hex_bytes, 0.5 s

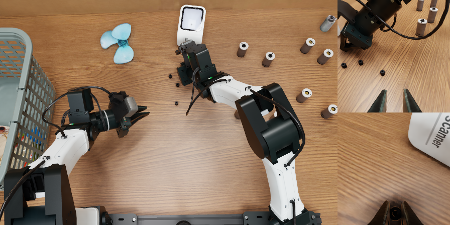R 25 883 488, -33 68 66, 89 0 45, 11. L -99 776 278, 86 37 35, 38 -2 -92, 13. Camera 902, -3 94 33, 100 4 0

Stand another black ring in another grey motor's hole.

87E92C59F7797EF886FFF800800800800800800DCB
